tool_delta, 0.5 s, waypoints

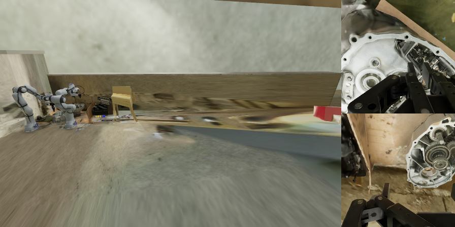R -1760 811 2895, -9 86 50, -98 1 -18, 88. L -2223 1046 2821, 0 100 -2, -72 2 70, 17. Camera 1229, 0 36 93, 100 0 0

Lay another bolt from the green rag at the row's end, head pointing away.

L506658539499500563501
